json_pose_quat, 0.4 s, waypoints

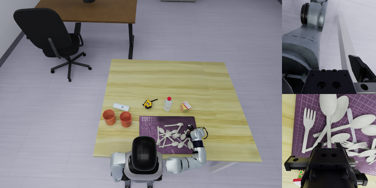R 269 -309 47, 28 16 -95, -46 89 1, 25. L 35 203 -244, 36 8 -93, -27 96 -3, 80. Camera -184 20 1184, 57 4 -82, 9 -100 1
{"right": {"position": [0.269, -0.309, 0.047], "rotation": [0.158, -0.231, 0.959, 0.043], "gripper": 0.025}, "left": {"position": [0.035, 0.203, -0.244], "rotation": [0.189, -0.138, 0.972, 0.013], "gripper": 0.080}}

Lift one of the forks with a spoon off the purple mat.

{"right": {"position": [0.269, -0.309, 0.025], "rotation": [0.155, -0.237, 0.958, 0.035], "gripper": 0.024}}
